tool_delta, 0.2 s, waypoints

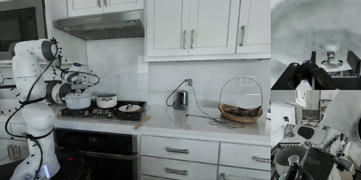R -572 215 1290, -27 81 53, -89 0 -46, 57. Camera 398, 0 14 99, 100 1 0

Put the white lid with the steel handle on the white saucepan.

R498494462500501501499
